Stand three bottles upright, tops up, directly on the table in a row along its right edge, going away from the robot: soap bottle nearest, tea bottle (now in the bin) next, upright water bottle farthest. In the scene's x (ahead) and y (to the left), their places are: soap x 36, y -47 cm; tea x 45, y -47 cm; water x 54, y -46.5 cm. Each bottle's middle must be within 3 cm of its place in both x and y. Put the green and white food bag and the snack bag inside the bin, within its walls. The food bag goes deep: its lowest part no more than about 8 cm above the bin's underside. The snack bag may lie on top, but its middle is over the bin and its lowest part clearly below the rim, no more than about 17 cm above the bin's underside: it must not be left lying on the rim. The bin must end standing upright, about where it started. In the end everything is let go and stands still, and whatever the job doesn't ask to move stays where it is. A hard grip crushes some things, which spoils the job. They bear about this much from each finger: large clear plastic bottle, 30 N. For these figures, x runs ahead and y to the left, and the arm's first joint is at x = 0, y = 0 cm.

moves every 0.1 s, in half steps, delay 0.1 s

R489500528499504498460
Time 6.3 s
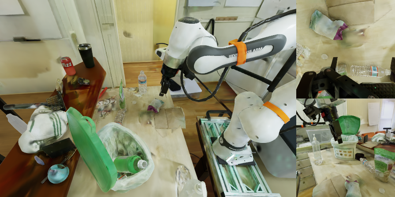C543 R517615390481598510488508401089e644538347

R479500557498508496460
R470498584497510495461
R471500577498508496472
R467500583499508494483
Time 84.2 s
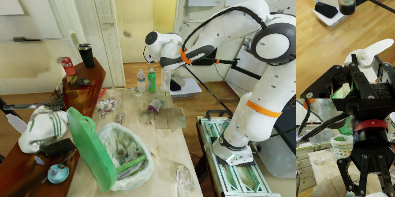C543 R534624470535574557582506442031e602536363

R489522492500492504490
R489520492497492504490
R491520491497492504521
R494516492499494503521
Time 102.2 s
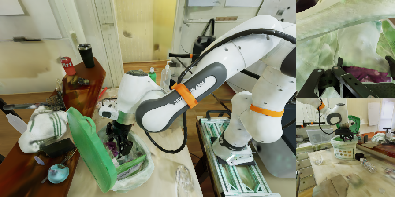C543 R464638316470591471567498426072e594537346

R505564493504496500490
R505558493506498499490
R506546495504498500490
R507542496506496499490
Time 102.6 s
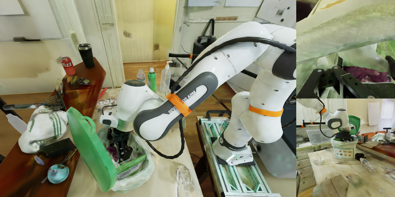C543 R464647315472592472567498426072e589539346

R507536496506496499490
R507532496507496501490
R505524497507496501490
R504522500507496501490
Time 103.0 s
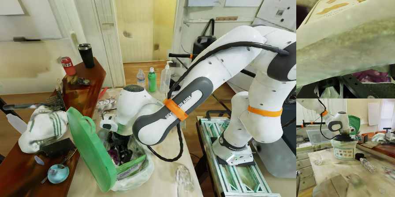C543 R464652314473592472567497426072e586540345

R504522500507498501490
R504524500507498501490
R504526498509498500490
R504524498509498500490
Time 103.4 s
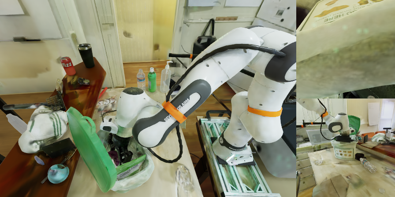C543 R464654314474593473567497426072e585540345

R502518499507498501490
R502510499505500502490
R501506502
R503504501
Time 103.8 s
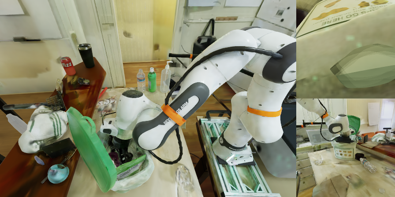C543 R464656314475593474568498426072e583541345

R503504501505500502514
R504504500505500502511
R505504502503500501511
R506504504502500499506
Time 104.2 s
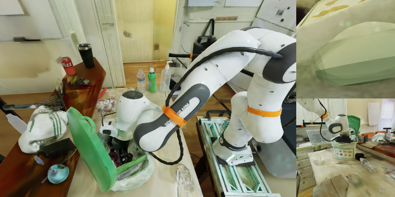C543 R464656313474593475568499426081e583541345

R505502506
R505500506
R504500503
hold
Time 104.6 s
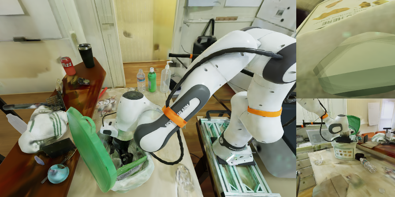C543 R464657314474593476568500426084e583541345

R504498498
R502498499
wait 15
R505472502497500504500
R507446505494500505500
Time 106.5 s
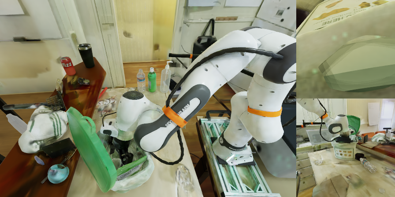C543 R464657314474593476568500426084e584541345

R511418508493500508500
R513402509491500509500
R519388511490498507500
R521382510490496507500
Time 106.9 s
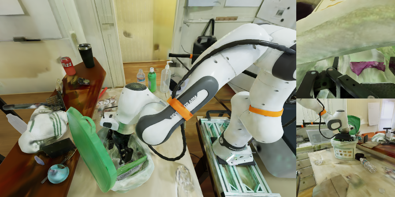C543 R464646315470592475567501425084e590538345

R521374512491496504500
R522370514493496504500
R521366514495496503505
R517364516496498502505
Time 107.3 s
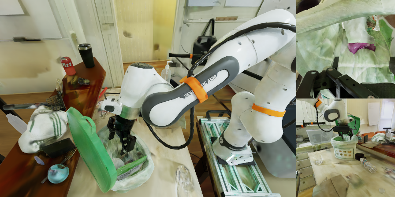C543 R468628317468591472567501426085e602535346

R512382516
R510402515
R502442513
R495472507
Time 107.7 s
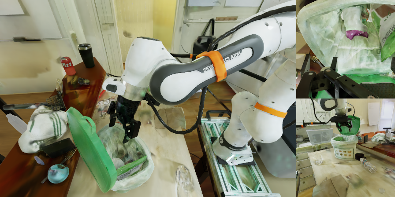C543 R472610319467590471568501426089e611534347

R488492504
R486500503
R486500503
R484500503
R483500502
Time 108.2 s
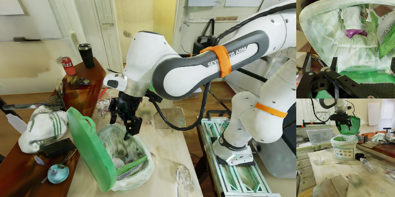C543 R472608320467590471567501426089e612534347

R485500501
R488500499
R493500499
hold
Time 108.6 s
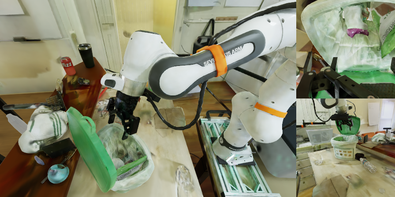C543 R471608320468590471567500426089e611534347

hold
hold
hold
hold
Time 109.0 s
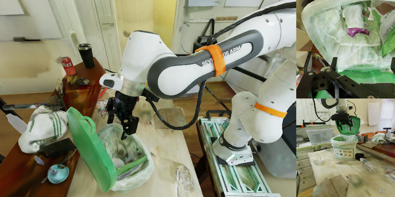C543 R470608320468590471568500426089e610534347

hold
hold
hold
hold
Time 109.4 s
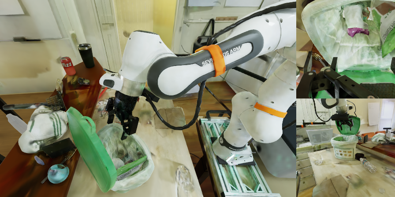C543 R470608320468590471568500426089e610534347

hold
hold
hold
hold
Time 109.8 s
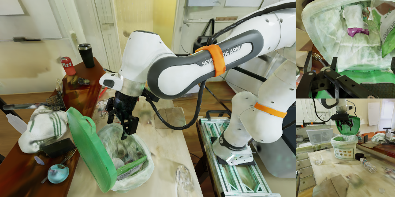C543 R470608320468590471568500426089e610534347

hold
hold
hold
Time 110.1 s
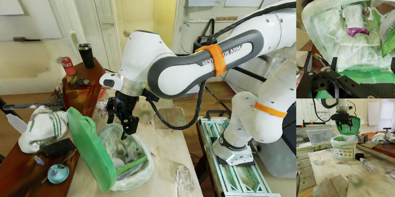C543 R470608320468590471568500426089e610534347

hold
R502504499
R502504499
R502504499
done
